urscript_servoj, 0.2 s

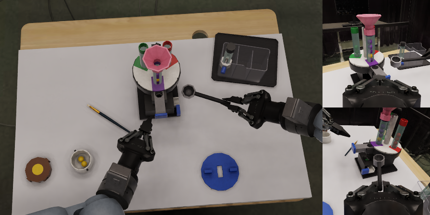R joints 0 25 -59 96 45 -2 -22, 521 -143 128, 43 68 -60, 90 -39 21, 10. L joints 14 -38 64 -117 -61 -4 -46, 488 49 140, 84 -38 -39, -42 -90 -3, 0. Camera 175 44 1147, 32 -2 -95, -7 -100 0
servoj([0.0036, 0.4420, -1.0258, 1.6732, 0.7870, -0.0429, -0.3780]) # right
rq_move(231) # right
servoj([0.2465, -0.6552, 1.1167, -2.0508, -1.0619, -0.0626, -0.8100]) # left
rq_move(255) # left

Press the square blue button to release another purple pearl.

servoj([-0.0383, 0.4847, -1.0046, 1.6400, 0.8436, -0.0744, -0.4149]) # right
rq_move(255) # right
servoj([0.3261, -0.7609, 1.1174, -2.0082, -1.0237, -0.1001, -0.9267]) # left
